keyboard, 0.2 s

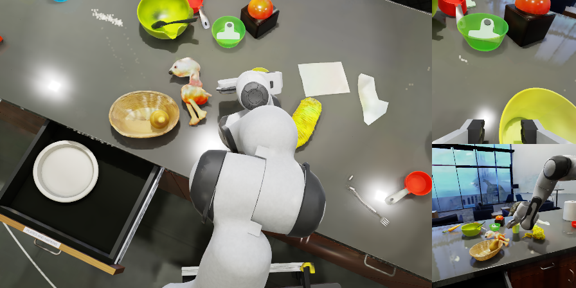R 109 928 529, 5 79 61, 99 -12 8, 32. Camera 1004, 0 95 31, 100 0 0

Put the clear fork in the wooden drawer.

> r9 s1 x1
